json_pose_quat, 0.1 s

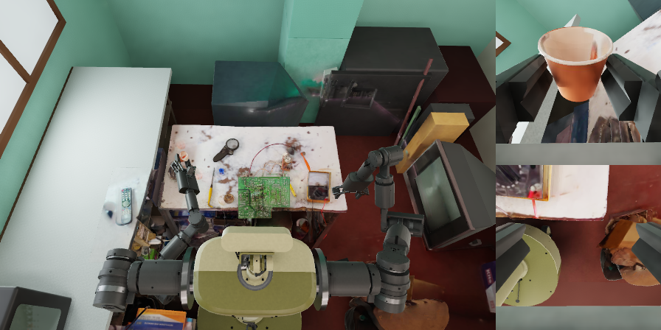R 399 -423 136, 0 0 -100, 0 -100 0, 78. L 592 334 135, 94 30 -16, 12 -72 -68, 42. Camera -141 26 1375, 49 -1 -87, 1 -100 1
{"right": {"position": [0.399, -0.423, 0.136], "rotation": [0.002, -1.000, 0.000, -0.002], "gripper": 0.078}, "left": {"position": [0.592, 0.334, 0.135], "rotation": [0.334, -0.741, 0.171, -0.558], "gripper": 0.042}}

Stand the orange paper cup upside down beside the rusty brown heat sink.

{"left": {"position": [0.572, 0.361, 0.138], "rotation": [0.455, -0.687, 0.263, -0.502], "gripper": 0.040}}
